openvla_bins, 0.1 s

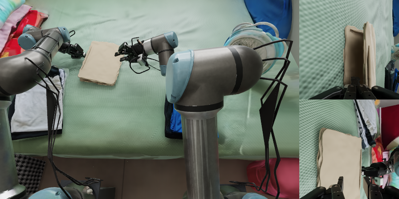R -163 -230 900, -87 13 48, -48 -44 -76, 40. L -379 -260 1014, 85 32 43, 52 -33 -79, 1. Camera 814, -1 -45 -89

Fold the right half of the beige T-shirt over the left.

128 128 128 128 129 128 118 127 127 127 129 129 128 1
